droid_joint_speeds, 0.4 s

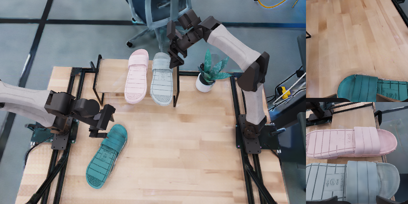R joints -47 122 126 -64 -35 -28, 282 -65 237, -11 69 -72, 98 -5 -20, 73. L joints -5 55 44 -36 3 6, -34 209 174, -12 -67 -73, -97 22 -4, 74. Camera -314 23 1041, 43 0 -90, 2 -100 1

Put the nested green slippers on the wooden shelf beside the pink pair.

[0.17, -0.48, -0.68, 0.30, 0.11, 0.11, 0.00, -0.16, -0.23, -0.40, 0.07, 0.00, 0.06, 0.00]
